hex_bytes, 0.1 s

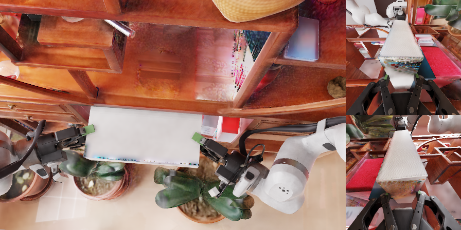R 63 988 199, -84 0 55, 0 -100 0, 72. L -232 989 221, 95 0 32, 0 100 -2, 71. Camera 1291, 0 96 27, 100 0 0

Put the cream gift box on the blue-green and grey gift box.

7E58038108037E8802A7C7E57FD80D8007E77FFA47
